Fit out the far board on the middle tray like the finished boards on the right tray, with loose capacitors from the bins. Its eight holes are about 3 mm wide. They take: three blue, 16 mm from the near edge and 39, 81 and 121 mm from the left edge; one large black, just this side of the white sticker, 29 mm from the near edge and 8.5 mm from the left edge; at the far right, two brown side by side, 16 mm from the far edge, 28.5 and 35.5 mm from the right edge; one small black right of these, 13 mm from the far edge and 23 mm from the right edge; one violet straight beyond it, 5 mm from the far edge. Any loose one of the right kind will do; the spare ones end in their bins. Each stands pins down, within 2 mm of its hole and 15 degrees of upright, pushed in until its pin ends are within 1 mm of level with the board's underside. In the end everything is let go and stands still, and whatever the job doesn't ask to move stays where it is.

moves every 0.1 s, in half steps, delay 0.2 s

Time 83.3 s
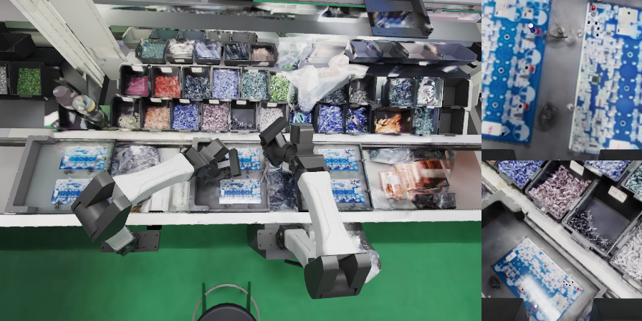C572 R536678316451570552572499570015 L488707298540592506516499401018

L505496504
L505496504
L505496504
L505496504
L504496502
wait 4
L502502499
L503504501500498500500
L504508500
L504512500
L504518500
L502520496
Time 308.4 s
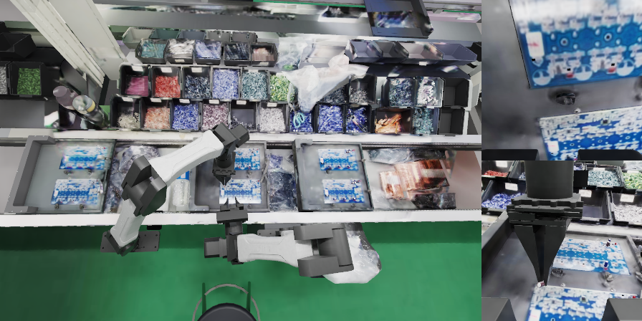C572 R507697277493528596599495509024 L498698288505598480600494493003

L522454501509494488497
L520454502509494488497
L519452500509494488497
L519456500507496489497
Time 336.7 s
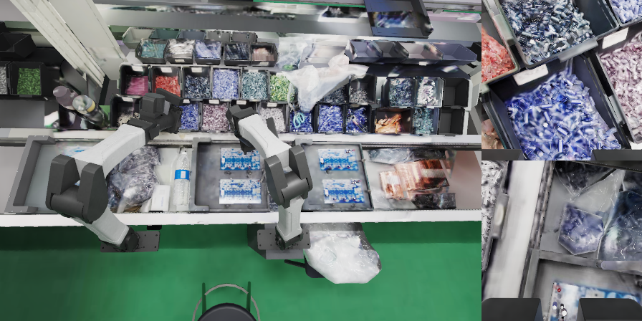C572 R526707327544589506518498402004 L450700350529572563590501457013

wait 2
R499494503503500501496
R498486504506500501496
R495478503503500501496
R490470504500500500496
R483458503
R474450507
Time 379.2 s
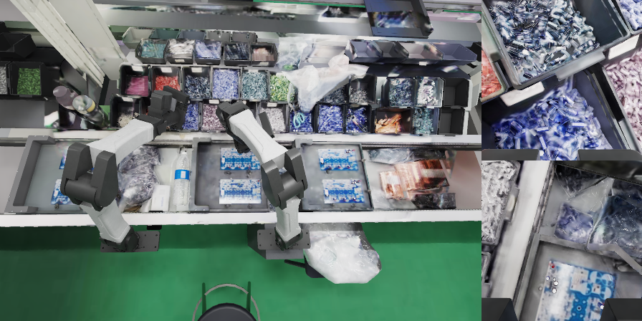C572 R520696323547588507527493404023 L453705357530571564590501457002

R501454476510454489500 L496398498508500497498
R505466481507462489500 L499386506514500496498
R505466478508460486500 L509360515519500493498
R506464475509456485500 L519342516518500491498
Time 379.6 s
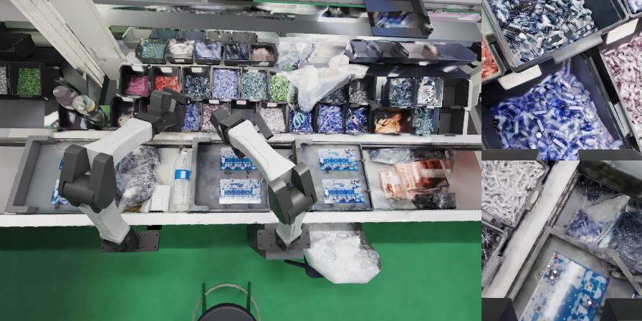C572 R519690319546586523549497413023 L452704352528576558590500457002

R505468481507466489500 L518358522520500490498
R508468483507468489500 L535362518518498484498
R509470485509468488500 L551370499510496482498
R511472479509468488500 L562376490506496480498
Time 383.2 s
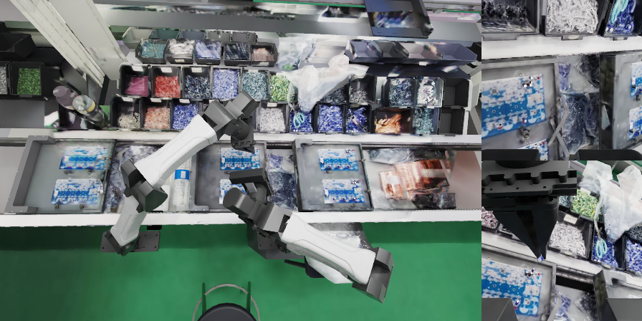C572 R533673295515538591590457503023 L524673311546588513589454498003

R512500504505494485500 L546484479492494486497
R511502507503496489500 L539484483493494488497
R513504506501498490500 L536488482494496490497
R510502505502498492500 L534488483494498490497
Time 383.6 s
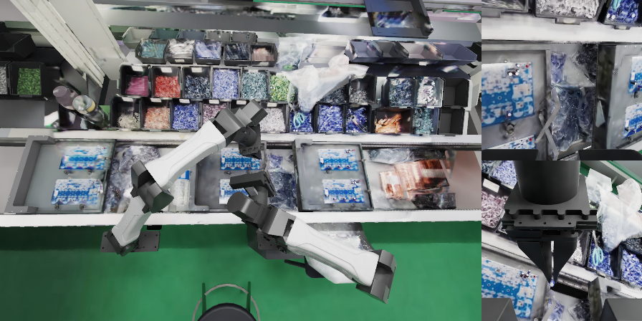C572 R534673295513534593587452506023 L530676307547588509588453503003

R510504505500500493500 L530484484495498489497
R509502504 L526478489496498490497
R508502505 L521482489496498490497
R506502506 L519488488496500493497
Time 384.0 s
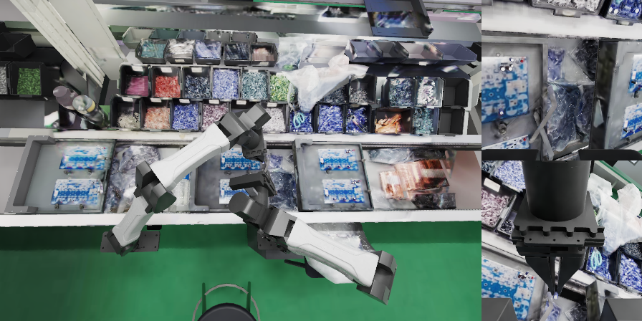C572 R535673296512533594586449506023 L533678306547588508588452506003

R507504507 L518490487497500492497
R508506505 L518490487496500493497
R506506501 L512490485497500495497
R503506501 L510486486497500495497
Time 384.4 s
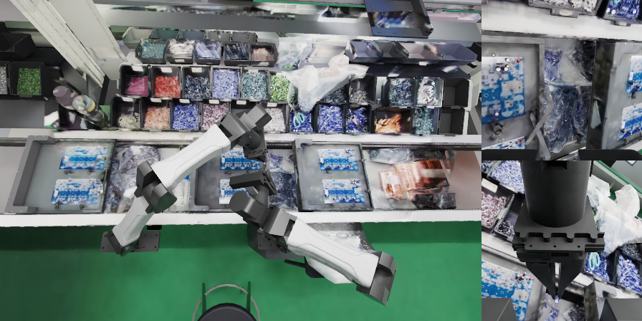C572 R535672297513532594586448505023 L534679306548587508587452506003

R503504501 L510486486497500495497
R503504501 L510484489497500495497
R501504502 L510484489497500495497
L508484490499502494497
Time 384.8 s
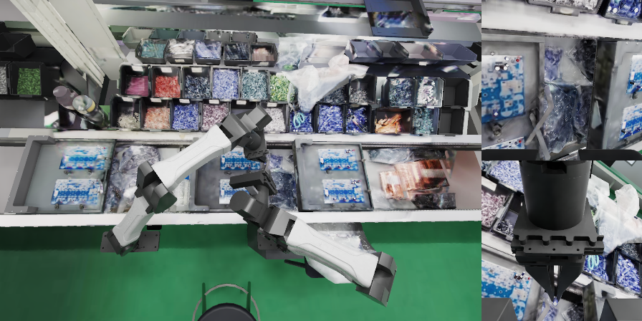C572 R535673297514532594585448505023 L535679305548587508587452507003

L507484493
L505486497
L502488499
L501488502
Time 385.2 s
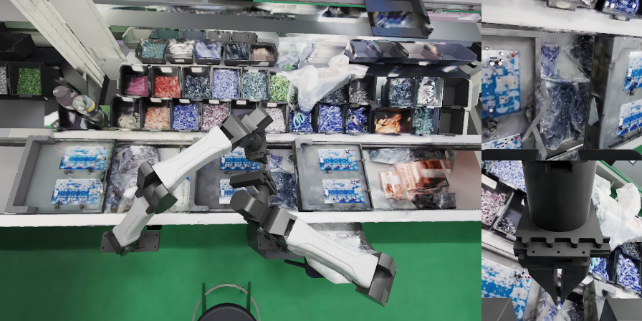C572 R535673297513533594585448506023 L536679304549587507587451507003

L501490502
L501490502
L501490502
L501490502
L501490502
L501490502
L501490502
L501490502
L501490502
L501490502
L501490502
L499492503
L501492502
L501492502
L501492502
L498492501
L498496501
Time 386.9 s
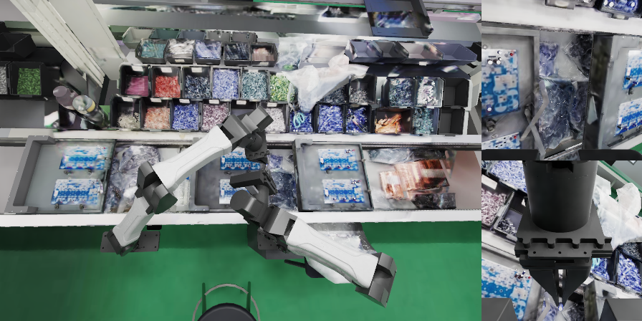C572 R535673297513533594585448506023 L536679304550587506586450507003

hold
hold
hold
hold
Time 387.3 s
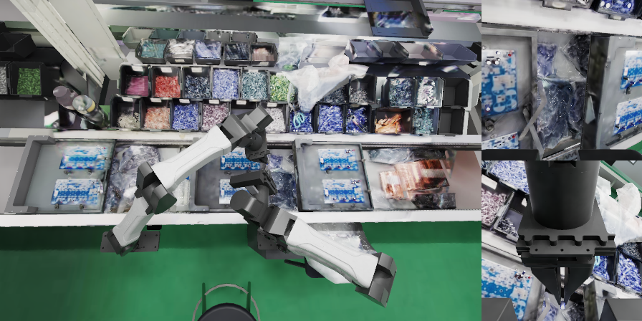C572 R535673297513533594585448506023 L536678304550586507586449507003

hold
R501500502
R502502503
R503504512
R503508517
R503508512
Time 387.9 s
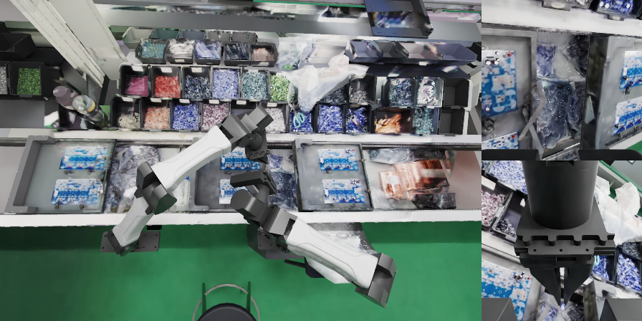C572 R536673298514532594586449505023 L536677304550586507586449506003

R502510511499494494500
R500508512500494496500
R503508512499496494500
R502506511497496495500
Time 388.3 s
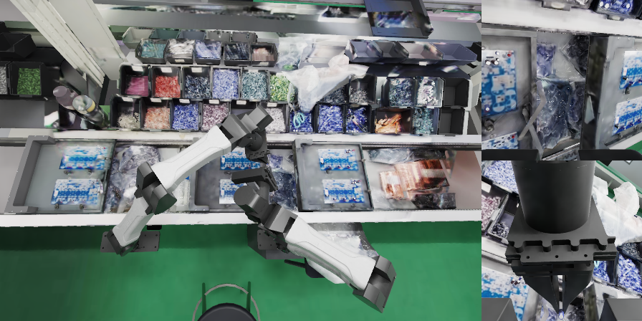C572 R536674300514531594586449503023 L536677304550586507586449506003

R499504510
R499506510
R498508508
R498508504
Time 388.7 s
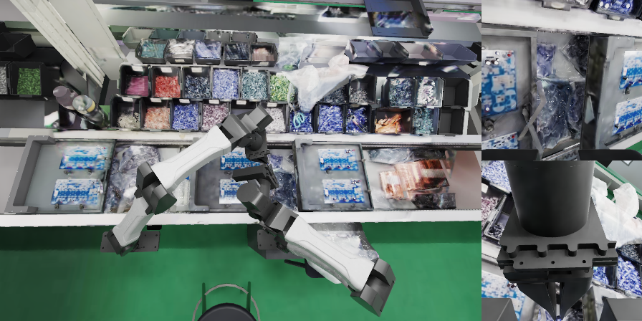C572 R537674302514530594586449503023 L536677304550586507586449506003

R496508500
R496506500
R496506500
R496504500
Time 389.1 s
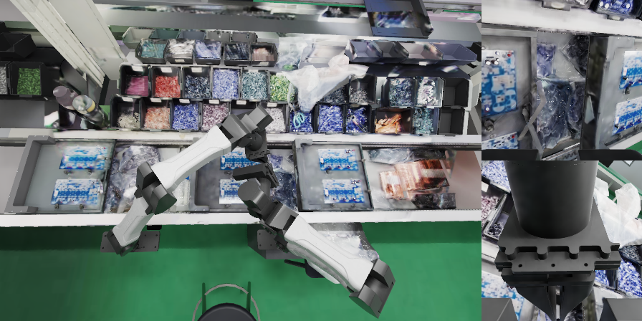C572 R537675303514531594585448504023 L536677304550586507586449506003

R497504499
hold
hold
hold
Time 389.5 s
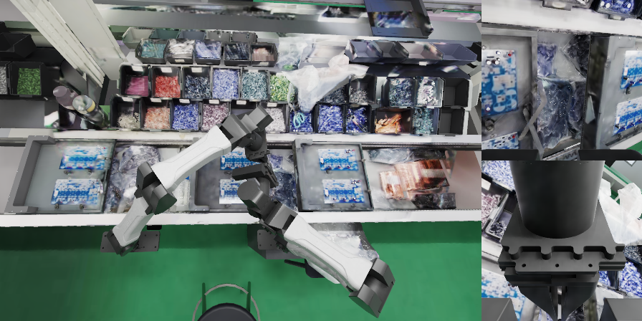C572 R537675303514532594585448505023 L536678304550586507586449507003

R500500500500500500476
R500500500500500500476
R500500500500500500490
hold
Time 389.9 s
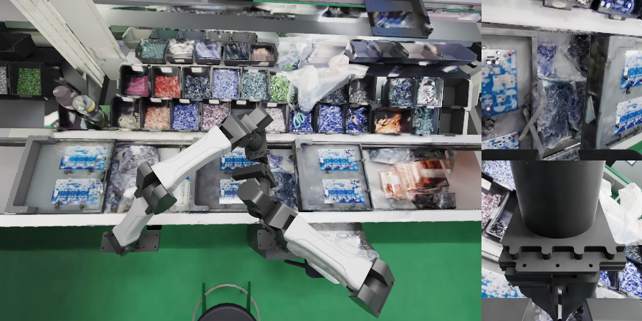C572 R537675303513532594585448506006 L536678304550586507586449507003

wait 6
L500500500498500501521
L500500500498500501521
L502500499500500500517
L506496501
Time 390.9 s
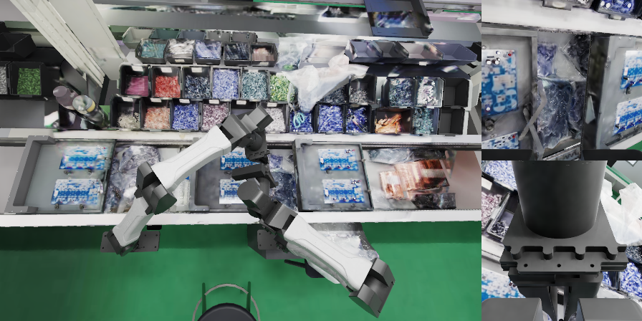C572 R537675303513532594585448506003 L536678304550587507586450507016

L504498502
L504498502
L504496502
L504498500
L503498501
L503496501
hold
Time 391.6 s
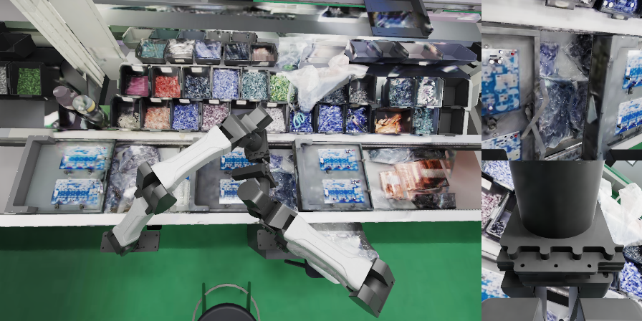C572 R537675303513532594585448506003 L536678304549587507586450507024

L500496500
L500494500
L497492499
L494492499
L492488498
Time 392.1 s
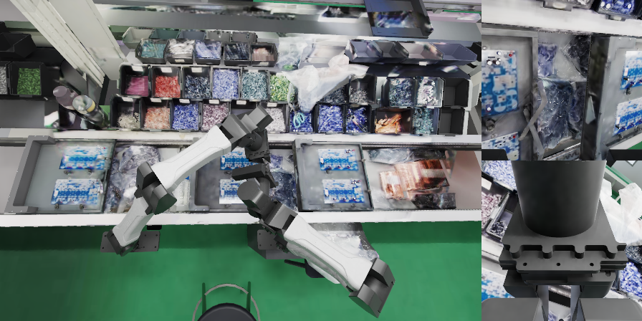C572 R537675303513532594585448506003 L536678304550586507586450507024

L491484496
L488478496
L486472497
L482468502
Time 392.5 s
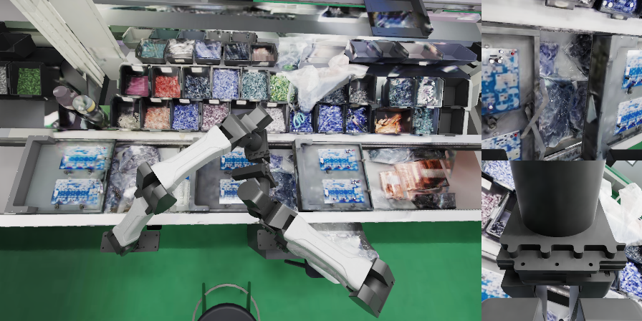C572 R537675303513532594585448506003 L535678303549587506587450507024

L478464506504504495500
L472464515505506492500
L468468520506508491500
L462480526506510491500
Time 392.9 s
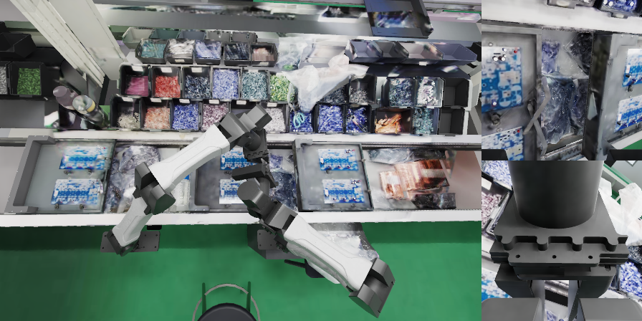C572 R537675303513532594585448506003 L534675303550587506586450506024

L456496525504514495500
L452510525504516495500
L451516528504518495500
L449516524506518494500
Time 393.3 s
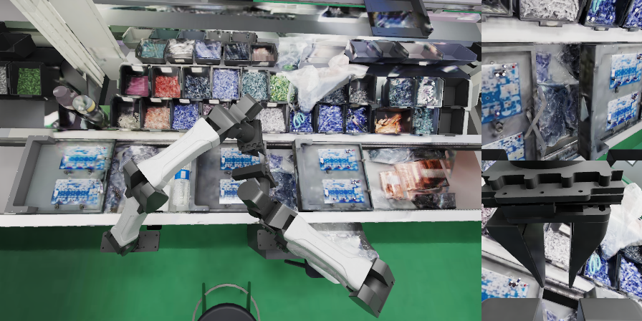C572 R537675303513532594585448506003 L530670309555583509583444501024

L451510523507520493500
L454508517509520492500
L457506515511520491500
L457508510509520492500
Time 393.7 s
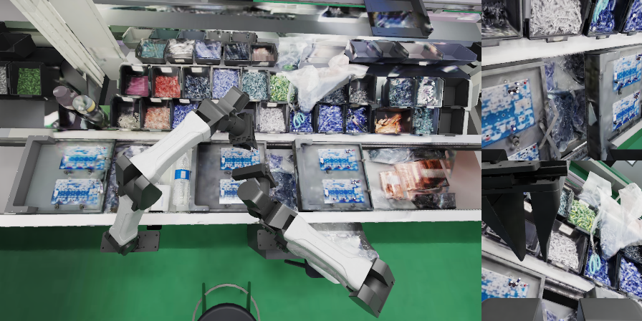C572 R537675303513532594585448506003 L523672315559580508580441493024

L459508509509520492500
L460510508509520492500
R499498498 L462510507509520492500
R497494492 L464510506509520492500
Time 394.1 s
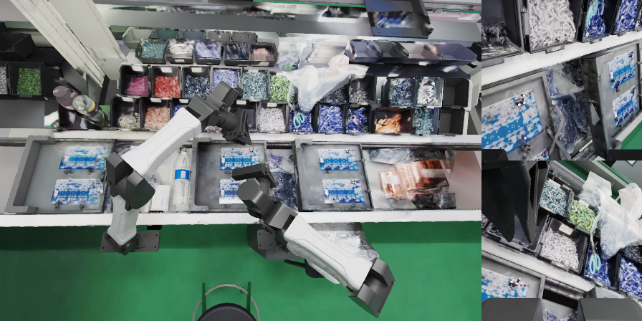C572 R537675303513532594585448506003 L518673320565576508576437483024

R494490487 L464510506511518491500
R481486488496500505496 L463510504512518493500
R466478491493498511496 L463510502512518493500
R448482507484500524496 L464508503512518493500
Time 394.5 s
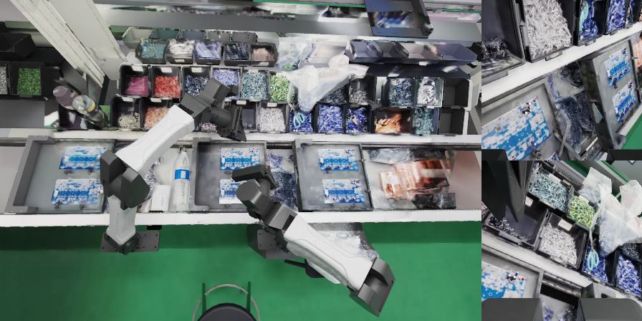C572 R538677301515534593583444507003 L513673323569571508570435473024

R434494519477502531496 L464510503512516493500
R426516525466502535496 L463512502512516493500
R426530525459504537496 L463512502512516493500
R427532522457506541496 L462512500512516493500
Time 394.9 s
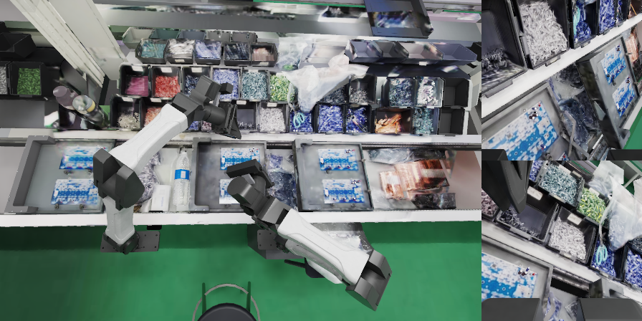C572 R533677302515544588584448512003 L509674326574567508565434463024

R426532520458508542496 L463510502512516493500
R431532517458510542496 L462510500512516493500
R431534514458512542496 L465510500514514492500
R435534512458516542496 L466512498514514492500
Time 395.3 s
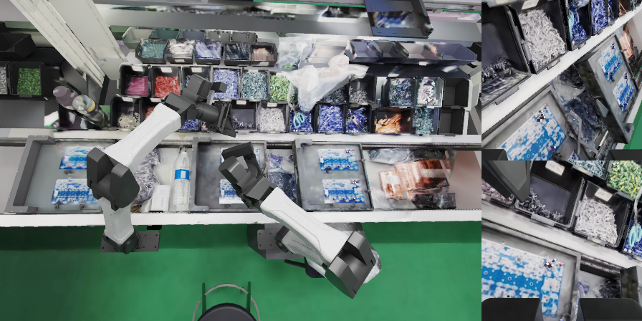C572 R526684306515565574591461517003 L504674328577563508559434454024

R435532512459518540496 L466512495515514493500
R439530512459520540496 L467512492515514493500
R440528514460522539496 L468512494515514493500
R446526512464522537496 L469512491515514493500
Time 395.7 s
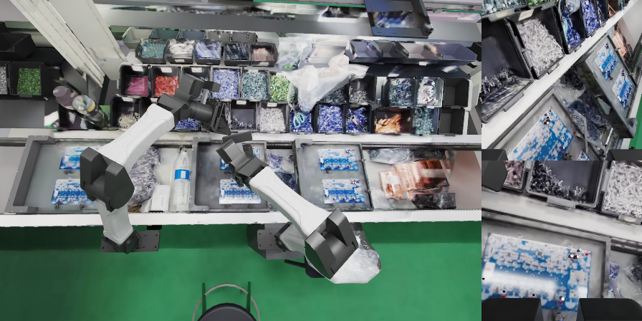C572 R520692308511582556596478514003 L500675330581558509553436445024

R451526512469520533496 L472514489513514494500
R463526509479514527496 L473514484513512494500
R473526510487508520496 L475514483515512493500
R480518510495504515496 L474514481515512493500
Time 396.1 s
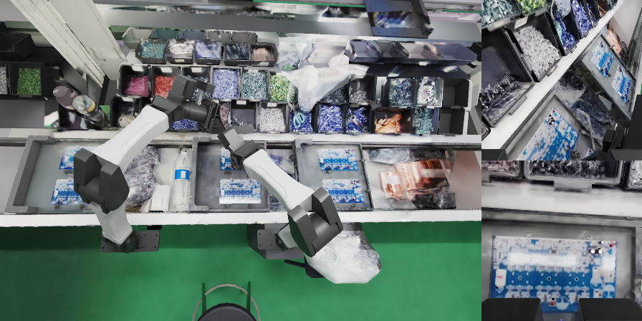C572 R516698309506592538600492505003 L497675331584554510547439436024

R487516506496502509496 L474516481513512494500
R494514501495502508496 L474516481513512494500
R499516498493502504496 L476518480513512494500
R502516496493502504496 L476516480513512494500
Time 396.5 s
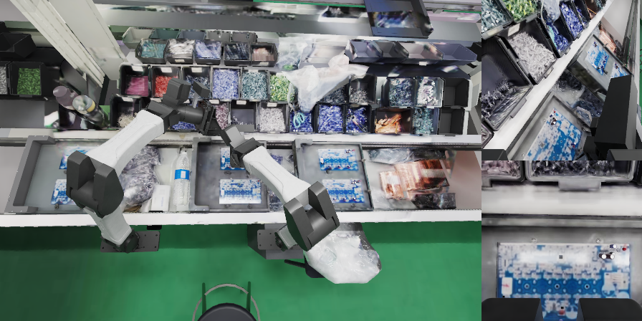C572 R514701311501593537600497503003 L495676330587549510540444428024

R501516497495500503496 L475516478514512496500
R501514497 L475516478516510495500
R498512497 L476516477516510495500
R498510497 L476518477513510494500
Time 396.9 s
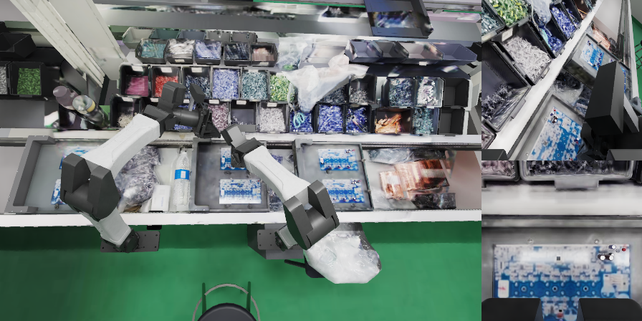C572 R515702311501593536600498502003 L492677329589545510534449421024

R498510497 L476520477513510494500
R497510495 L475522475514510496500
R497510495 L474520474514510496500
R498508497 L475518475516510495500
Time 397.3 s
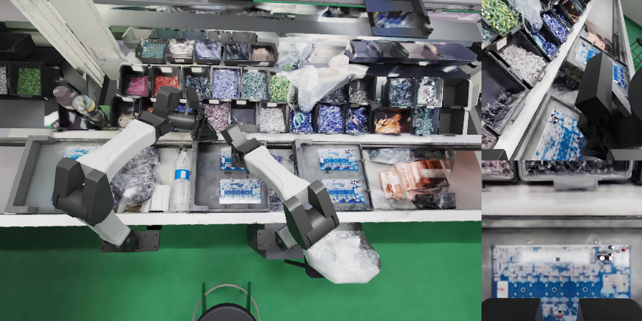C572 R515702312501593536600498501003 L490677328591540511529457415024

R499504498 L475518475516510495500
L477520474514510496500
L478522472514510496500
L482524471514510496500
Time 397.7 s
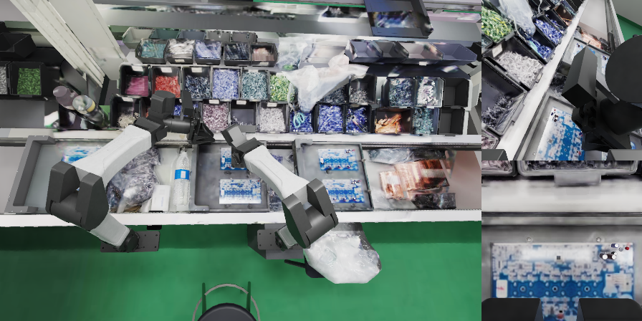C572 R515703311500594535600499502003 L487678326593536511524465409024

L481526469514508496500
L485530469512508497500
L487532468511508498500
L489530471506506499500
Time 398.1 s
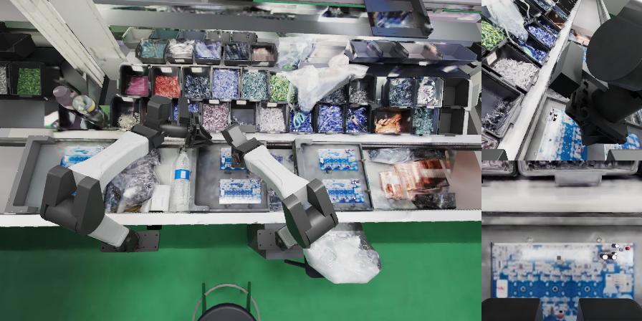C572 R515703311500594535600499502003 L486679324594532510519474405024

L490530473506504499500
L492528472504504500500
L493528469504504500500
L495528470504504500500
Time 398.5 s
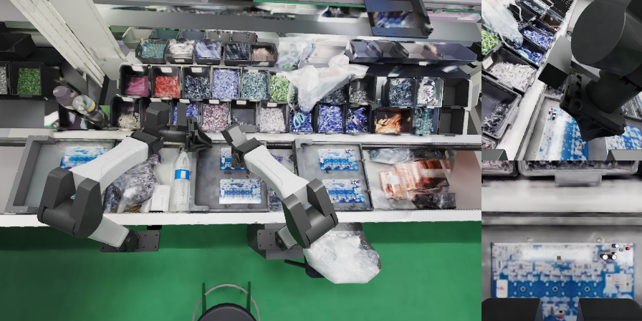C572 R515703311500594535600499502003 L485682322595529510516480403024

L496524474
L494522478
L495520480
L495518480
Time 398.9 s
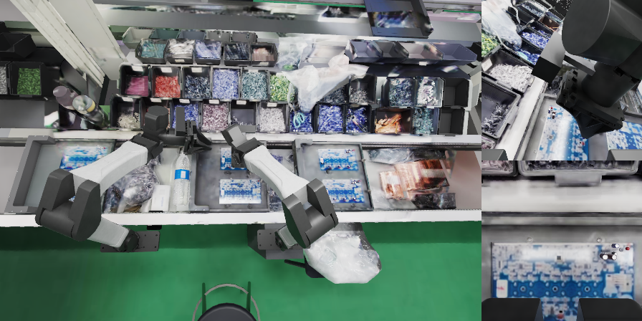C572 R515703311500594535600499502003 L485683321596528511515484402024

L495518480
L494518483
L496514486
L497510492
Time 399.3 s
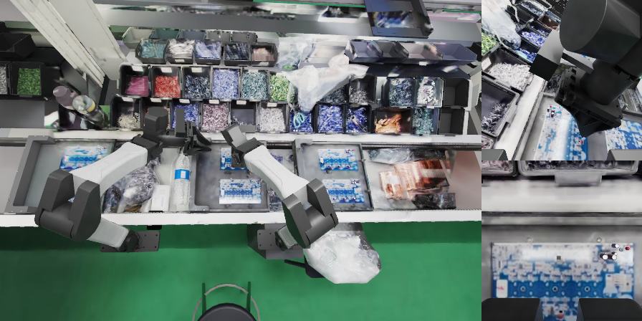C572 R515703311500594535600499502003 L485684320596528510515484402024

L500504496
hold
hold
L501508490504502500500
